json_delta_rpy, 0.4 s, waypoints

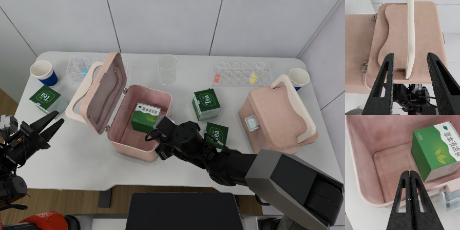R 261 54 127, 49 73 -48, 83 -56 0, 0. L 271 312 212, 81 -58 -6, 5 -4 100, 35. Camera 2 9 776, 46 -1 -89, 1 -100 2

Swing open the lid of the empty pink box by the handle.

{"right": {"position": {"x": 4.0, "y": 4.9, "z": 33.5}, "rotation": {"roll": 3.5, "pitch": -2.3, "yaw": 0.0}}, "left": {"position": {"x": -6.4, "y": 5.6, "z": 0.7}, "rotation": {"roll": 0.3, "pitch": -0.3, "yaw": 0.1}, "grip": 0.36}}
